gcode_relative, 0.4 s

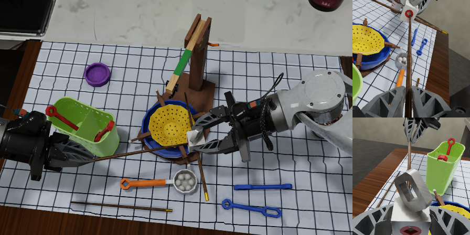R 334 -41 172, -22 88 -43, 97 24 0, 34. L 274 185 170, -1 -87 -50, -88 -23 42, 5. Camera 88 -12 806, 42 3 -91, 8 -100 0

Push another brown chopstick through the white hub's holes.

T1 G91 G1 X0.7 Y-0.1 Z0.1 A0.0 B0.0 C0.0 S0.0
T2 G91 G1 X0.3 Y0.6 Z0.1 A0.0 B0.0 C0.0 S0.0
